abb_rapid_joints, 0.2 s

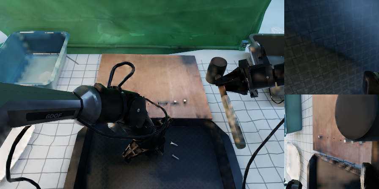R joints -13 112 -69 69 65 -44, 415 -202 124, 29 78 -55, -1 -57 -82, 19. L joints -45 105 -61 -20 32 -63, 253 -7 44, 11 -35 -93, 53 -77 35, 6. Camera 0 47 531, 67 -3 -74, -1 -100 3
T_ROB_R: MoveAbsJ [-12.6,112.2,-68.6,69.1,64.8,-44.0], vmax, fine, tool0;
T_ROB_R: g_MoveTo 18.7;
T_ROB_L: MoveAbsJ [-45.3,105.5,-60.9,-19.7,31.5,-63.2], vmax, fine, tool0;
T_ROB_L: g_MoveTo 6.1;

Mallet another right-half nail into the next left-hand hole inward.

T_ROB_R: g_MoveTo 0.0;
T_ROB_L: MoveAbsJ [-42.3,97.9,-49.9,-4.8,11.4,-48.1], vmax, fine, tool0;
T_ROB_L: g_MoveTo 1.0;
